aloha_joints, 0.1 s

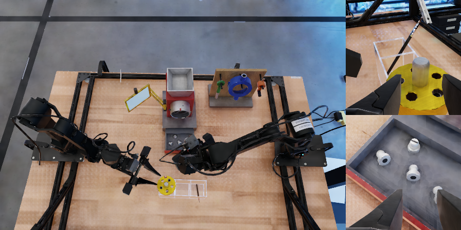R joints 14 114 71 -26 38 60, 2 -29 62, 54 42 -73, 61 -79 0, 23. L joints -20 94 20 63 1 1, -143 84 128, -36 -91 -20, -93 37 -1, 29. Camera -308 19 1022, 43 1 -91, 2 -100 0
[-0.343, 1.645, 0.356, 1.097, 0.018, 0.012, 0.37, 0.243, 1.982, 1.233, -0.460, 0.672, 1.040, 0.29]

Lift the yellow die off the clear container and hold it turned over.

[-0.339, 1.647, 0.353, 1.098, 0.031, 0.009, 0.38, 0.234, 2.018, 1.260, -0.465, 0.669, 1.061, 0.30]
